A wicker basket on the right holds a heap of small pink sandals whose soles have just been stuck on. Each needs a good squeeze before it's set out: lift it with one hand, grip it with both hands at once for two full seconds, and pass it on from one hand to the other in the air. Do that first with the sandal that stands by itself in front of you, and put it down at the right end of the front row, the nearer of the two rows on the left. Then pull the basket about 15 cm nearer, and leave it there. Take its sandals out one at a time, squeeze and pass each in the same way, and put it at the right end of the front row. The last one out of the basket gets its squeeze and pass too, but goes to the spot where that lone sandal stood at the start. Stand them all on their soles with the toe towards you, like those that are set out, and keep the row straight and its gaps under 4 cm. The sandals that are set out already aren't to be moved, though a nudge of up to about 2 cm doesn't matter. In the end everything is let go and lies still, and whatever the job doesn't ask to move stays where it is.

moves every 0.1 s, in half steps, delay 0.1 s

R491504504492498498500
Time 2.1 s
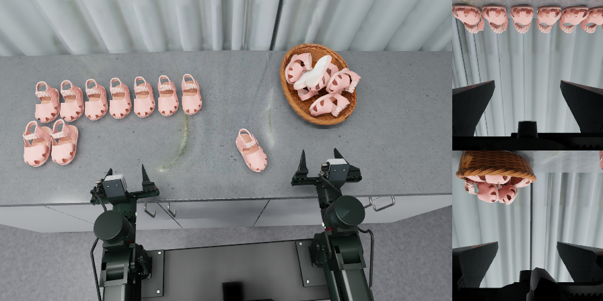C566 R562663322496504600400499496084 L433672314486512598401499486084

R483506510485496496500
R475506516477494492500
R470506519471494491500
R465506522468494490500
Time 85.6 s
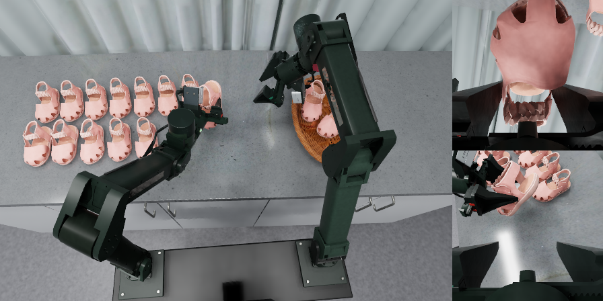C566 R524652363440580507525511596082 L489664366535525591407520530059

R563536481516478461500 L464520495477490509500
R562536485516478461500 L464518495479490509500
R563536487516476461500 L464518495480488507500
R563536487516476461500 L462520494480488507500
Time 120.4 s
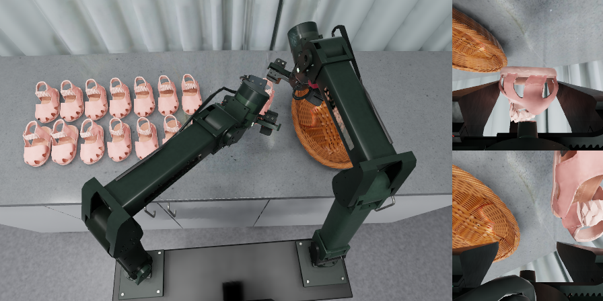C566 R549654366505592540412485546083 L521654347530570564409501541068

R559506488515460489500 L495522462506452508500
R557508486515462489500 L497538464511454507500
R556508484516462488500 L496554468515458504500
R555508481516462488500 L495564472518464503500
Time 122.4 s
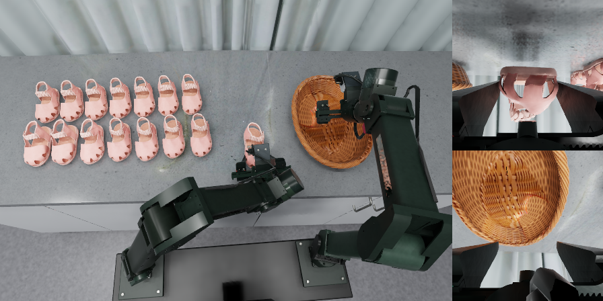C566 R578662353497583556400501495083 L525694332492552585400501490068

L489516501502496507500
L489518501502498507500
L489510501503498505500
L489504501503498505500
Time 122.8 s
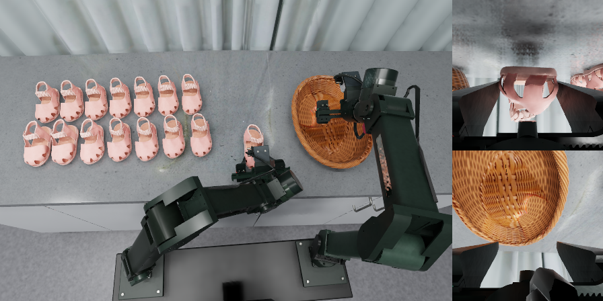C566 R578662353497583556400500495083 L525696332492552585401501490068

L487502501502496507500
L487504501502496507500
L487504501502498507500
L489500501502498507500
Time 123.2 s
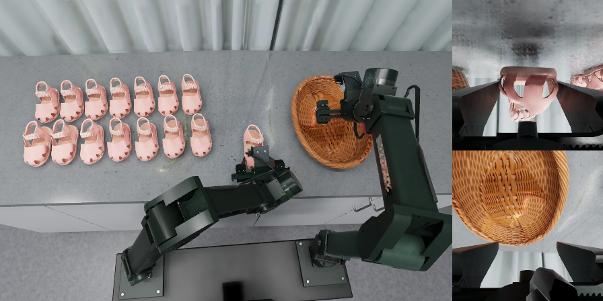C566 R578662353497583556400500495083 L525697332492552585401500490068

L489500501503498505500
L491500502
L496502501
hold
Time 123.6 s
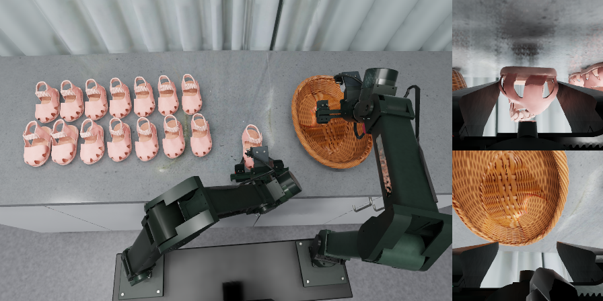C566 R578662353497583556400500495083 L524696332490551586401499489068

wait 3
L498508501503500497500
L497514503503500495500
L499516504504500493500
L501514502
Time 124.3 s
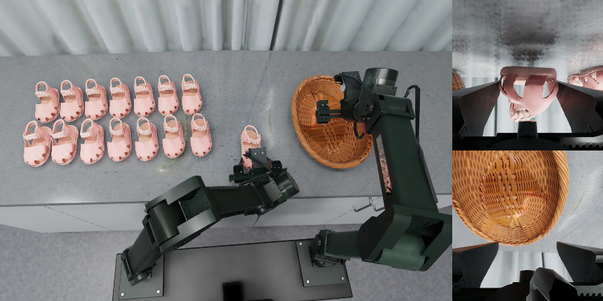C566 R578662353497583556400500495083 L523698332490550586401500489068

L502514501
L502512501
L502510501
L502510501
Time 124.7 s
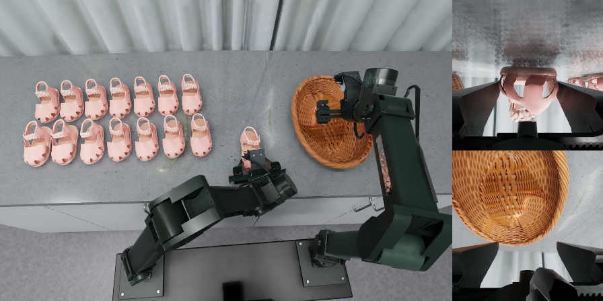C566 R578662353497583556400500495083 L523701332491549587401502489068

L502506501500500500516
L500502500500500500516
L500500500498500499512
hold
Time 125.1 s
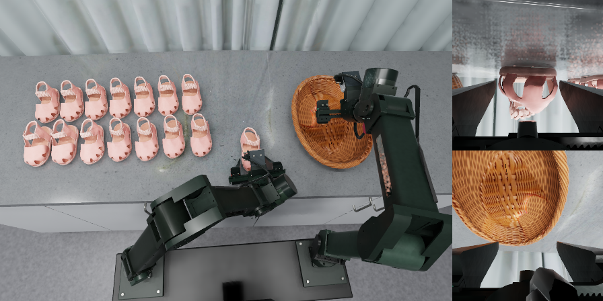C566 R578662353497583556400500495083 L523702333491549587401502489082

hold
L504502499
L504502499
hold
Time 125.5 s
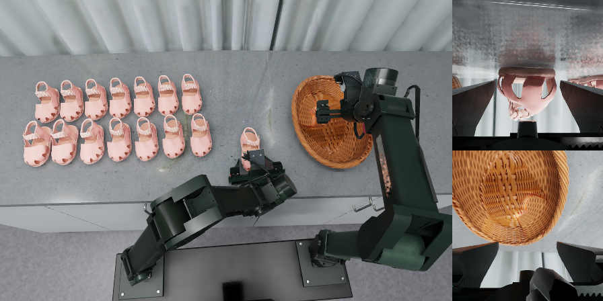C566 R578662353497583556400500495083 L522702333491549587401501489083

hold
hold
hold
L502492486
L503484472
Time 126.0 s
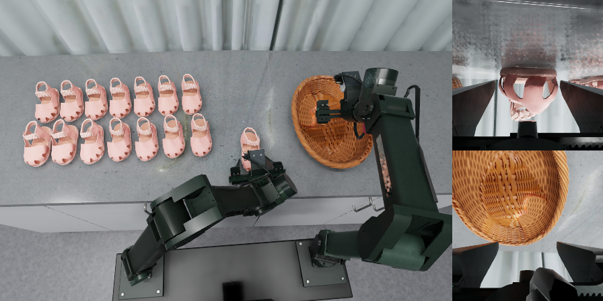C566 R578662353497583556400500495083 L523702332491550586401501489083

L505474456
L500468451
L499464450
L498462452
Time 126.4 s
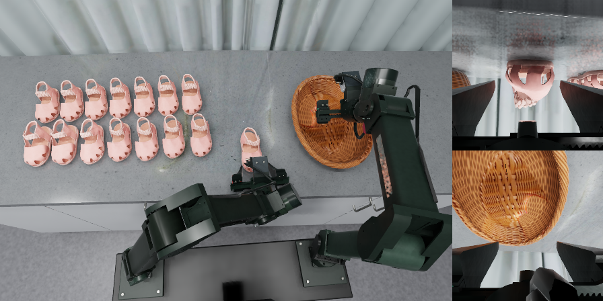C566 R578662353497583556400500495083 L524698324492551586401502490083

L499462456
L498462458
L496466466
L495468470
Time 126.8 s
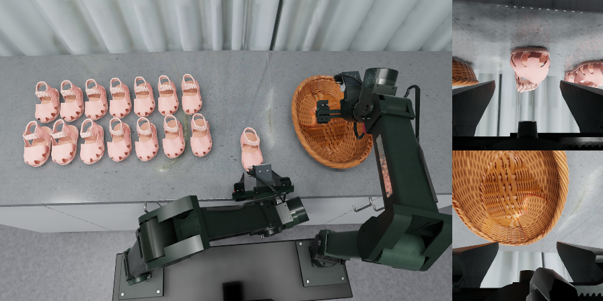C566 R578662353497583556400500495083 L525691316492551586401502490083

L495476480
L496480484
L496486493
L497490497
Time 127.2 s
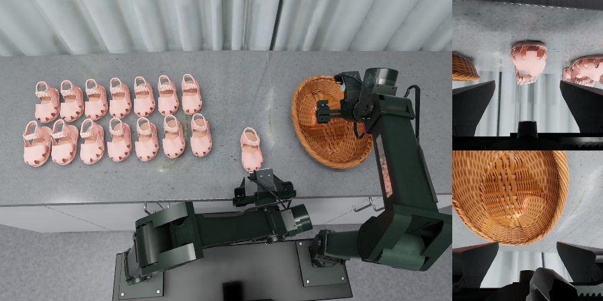C566 R578662353497583556400500495083 L525688312492551586401502489083

L498492501
L498494501
L498494501
L498494499
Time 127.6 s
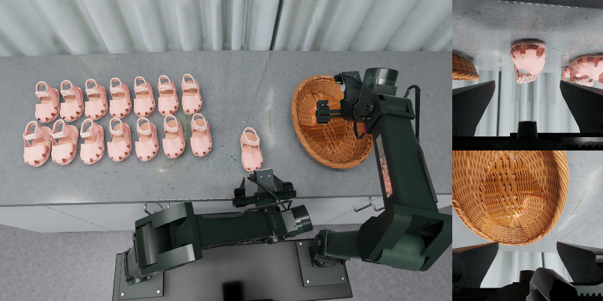C566 R578662353497583556400500495083 L525687312491550586401502489083

hold
hold
hold
hold
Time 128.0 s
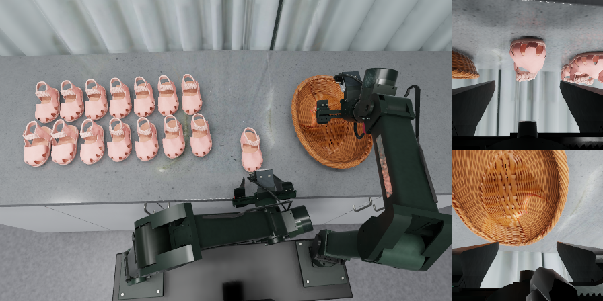C566 R578662353497583556400500495083 L525687312491549586401502489083

hold
hold
hold
hold
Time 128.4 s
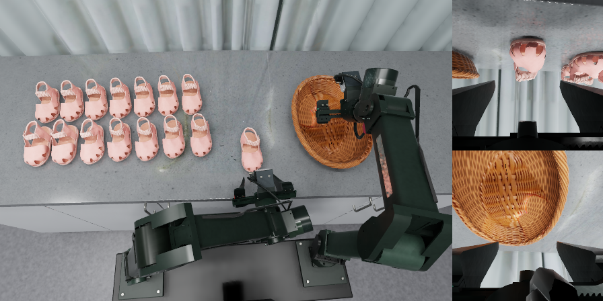C566 R578662353497583556400500495083 L525687312491549587401502489083

hold
hold
hold
hold
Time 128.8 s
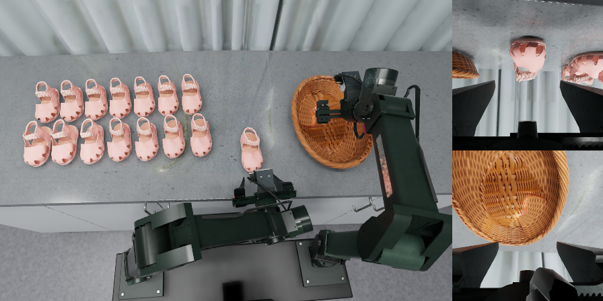C566 R578662353497583556400500495083 L525687312491549587401502489083

hold
hold
hold
hold
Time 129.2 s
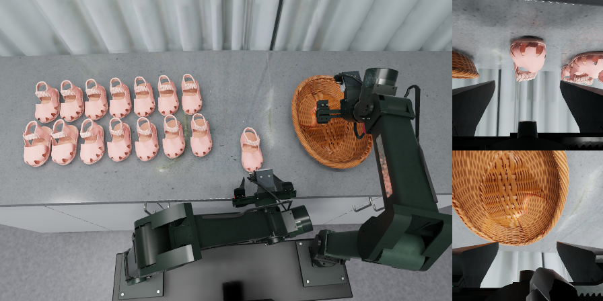C566 R578662353497583556400500495083 L525687312491549587401502489083

done
